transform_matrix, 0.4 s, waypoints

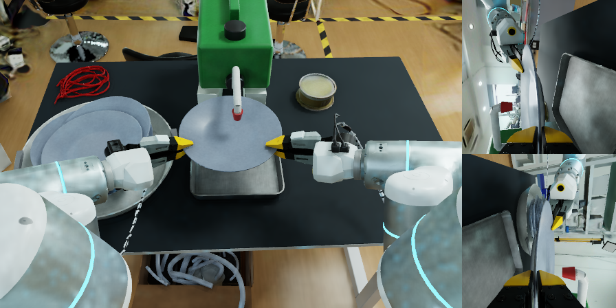R 636 -75 157, 29 91 -30, 13 27 95, 4. L 645 117 153, 43 -87 -23, -10 21 -97, 3. Camera 57 38 845, 63 -2 -78, -2 -100 1
right matrix: -0.948 0.128 0.292 0.636 0.317 0.271 0.909 -0.075 0.037 0.954 -0.297 0.157; gripper: 0.004
left matrix: -0.895 -0.103 0.434 0.645 -0.446 0.208 -0.871 0.117 0.000 -0.973 -0.232 0.153; gripper: 0.003

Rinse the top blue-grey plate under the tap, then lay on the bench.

right matrix: -0.945 0.130 0.300 0.639 0.325 0.276 0.904 -0.086 0.035 0.952 -0.304 0.153; gripper: 0.000
left matrix: -0.898 -0.101 0.428 0.642 -0.440 0.205 -0.874 0.106 0.000 -0.973 -0.229 0.152; gripper: 0.000
